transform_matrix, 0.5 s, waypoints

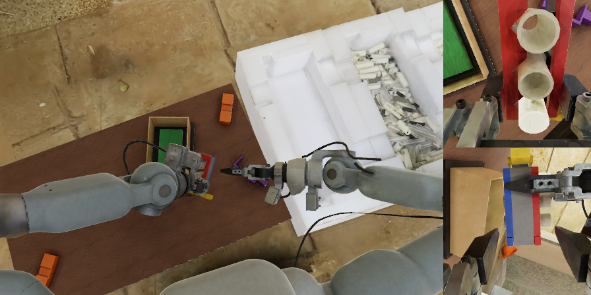R 362 -101 360, 38 89 -25, -17 33 93, 57. L 364 -26 320, 15 -33 -93, -60 -78 18, 41. Camera 98 -5 1447, 29 -9 -95, -29 -96 0
right matrix: -0.911 -0.167 0.378 0.362 0.308 0.333 0.891 -0.101 -0.275 0.928 -0.252 0.360; gripper: 0.057
left matrix: 0.788 -0.596 0.153 0.364 -0.528 -0.783 -0.329 -0.026 0.316 0.179 -0.932 0.320; gripper: 0.041

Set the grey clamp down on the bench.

right matrix: -0.911 -0.168 0.378 0.379 0.308 0.333 0.891 -0.055 -0.275 0.928 -0.251 0.344
left matrix: 0.788 -0.596 0.153 0.364 -0.528 -0.782 -0.330 -0.026 0.317 0.179 -0.931 0.320; gripper: 0.000
